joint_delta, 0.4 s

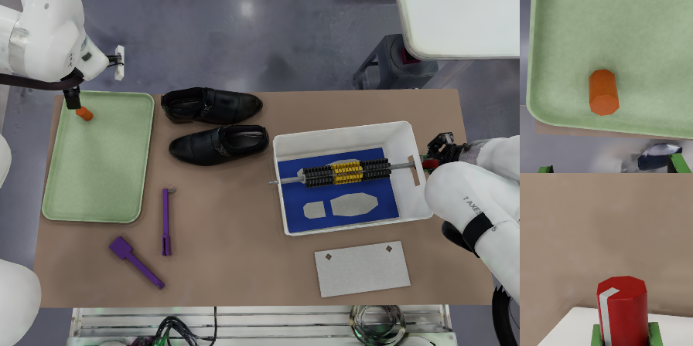R joints -46 -14 45 -146 30 150 62, 502 -411 103, 26 7 -96, -96 -10 -27, 29. L joints -7 33 5 -77 21 102 68, 688 463 128, -11 40 -91, -97 -26 1, 70. Camera 305 3 847, 23 -1 -97, -2 -100 0

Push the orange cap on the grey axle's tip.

R500500500500500500500471 L503515505463503549483486
